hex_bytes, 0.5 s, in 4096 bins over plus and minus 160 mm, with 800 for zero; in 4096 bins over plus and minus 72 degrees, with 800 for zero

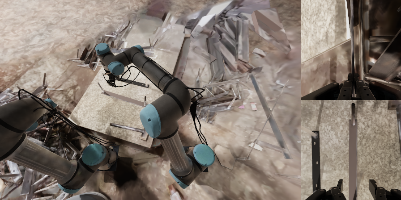R -267 788 594, 0 100 0, -34 0 -94, 58. L -781 982 445, 24 89 39, -56 45 -70, 7. Camera 1077, -2 87 49, 100 2 0

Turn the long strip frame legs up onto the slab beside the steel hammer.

8008008008008008005537B278C79586A7F87C5FFF
